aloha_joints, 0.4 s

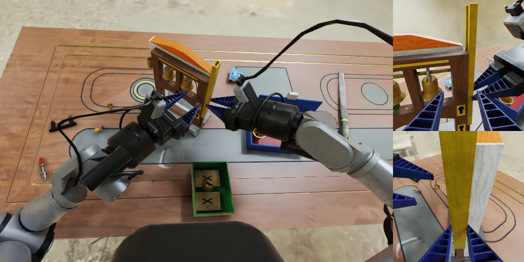R joints -53 -84 43 -112 62 -24 56, 481 -112 201, 53 77 -36, 83 -56 1, 22. L joints -36 37 -28 -128 21 37 63, 461 -50 245, 69 -73 0, -73 -69 0, 49. Camera 141 -7 723, 43 -10 -90, -5 -99 9
[-0.622, 0.646, -0.492, -2.235, 0.369, 0.648, 1.093, 0.47, -0.925, -1.467, 0.748, -1.958, 1.080, -0.424, 0.981, 0.21]

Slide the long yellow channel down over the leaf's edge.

[-0.622, 0.646, -0.492, -2.235, 0.369, 0.648, 1.093, 0.48, -0.853, -1.410, 0.774, -1.934, 1.094, -0.385, 0.899, 0.00]
